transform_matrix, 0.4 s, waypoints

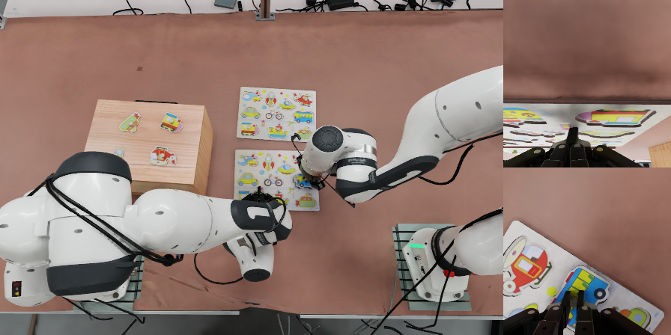R 241 -136 28, 1 -2 -100, -86 -51 0, 12. L 202 32 20, 78 -2 -62, 2 100 -1, 0. Camera -52 39 1041, 31 2 -95, 0 -100 -2
right matrix: 0.511 -0.859 0.012 0.241 -0.859 -0.511 -0.024 -0.136 0.026 0.002 -1.000 0.028; gripper: 0.012
left matrix: -0.623 0.018 0.782 0.202 0.000 1.000 -0.024 0.032 -0.782 -0.015 -0.623 0.020; gripper: 0.000

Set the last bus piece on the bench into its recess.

right matrix: 0.504 -0.863 -0.015 0.238 -0.863 -0.504 0.000 -0.130 -0.008 0.013 -1.000 0.020; gripper: 0.000
left matrix: -0.649 0.015 0.761 0.199 0.011 1.000 -0.011 0.032 -0.761 0.001 -0.649 -0.008
